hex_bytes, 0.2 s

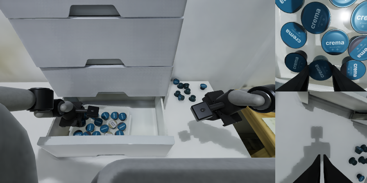R 227 394 258, -25 95 19, -29 -26 92, 4. L -251 525 323, 8 98 17, 1 17 -99, 35. Base. Camera 596, 0 72 70, 100 0 0

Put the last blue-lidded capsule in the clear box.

800800800800800800F487F281283B7F67FE7FE9F3800800800
